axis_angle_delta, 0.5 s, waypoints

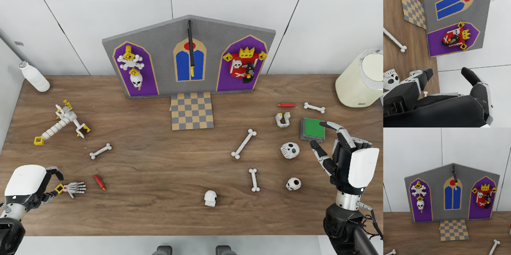R 395 -320 249, 84 41 -36, 44 -11 89, 49, tips -11 119 180, -8 190 174, -12 129 110, -34 125 105, -51 127 109. L 312 416 48, 2 -25 -97, 98 -20 7, 31, tips 53 129 170, 49 182 164, 41 131 105, 62 128 97, 78 128 96. Camera 149 0 849, 41 0 -91, -1 -100 0

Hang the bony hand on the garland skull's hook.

right position: 0.0 0.0 0.0; rotation: 0.72 -0.17 -0.67 0.1; gripper: 5.6; thumb: 0.0 0.1 0.0; index: 0.0 -0.1 0.0; middle: 0.0 0.0 0.0
left position: -0.2 -0.7 -3.8; rotation: -0.72 0.28 -0.64 0.3; gripper: 2.8
